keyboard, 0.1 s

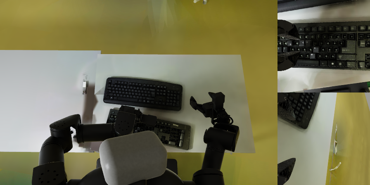R 323 1180 406, -21 59 78, 97 2 24, 92. L -51 1255 258, 0 100 0, -22 0 -97, 29. Camera 1301, -1 94 33, 100 1 0

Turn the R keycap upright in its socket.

L> a5 f1 w2
